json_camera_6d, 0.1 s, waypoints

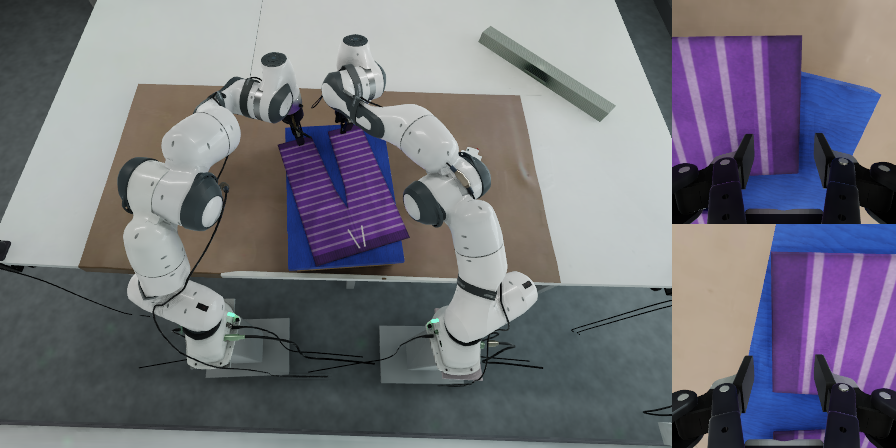R 16 -349 1305, -10 44 89, 33 86 -39, 50. L -129 -304 1283, 10 38 92, -30 -87 39, 50. Camera 1182, 1 -40 -92
{"right": {"position": [0.016, -0.349, 1.305], "rotation": [0.939, -0.257, 0.229, 0.330, 0.860, -0.388], "gripper": 0.050}, "left": {"position": [-0.129, -0.304, 1.283], "rotation": [-0.949, 0.313, -0.032, -0.300, -0.869, 0.395], "gripper": 0.050}}

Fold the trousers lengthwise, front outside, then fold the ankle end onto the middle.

{"right": {"position": [0.015, -0.350, 1.305], "rotation": [0.939, -0.254, 0.232, 0.327, 0.867, -0.376], "gripper": 0.050}, "left": {"position": [-0.131, -0.303, 1.283], "rotation": [-0.949, 0.314, -0.037, -0.304, -0.875, 0.378], "gripper": 0.050}}
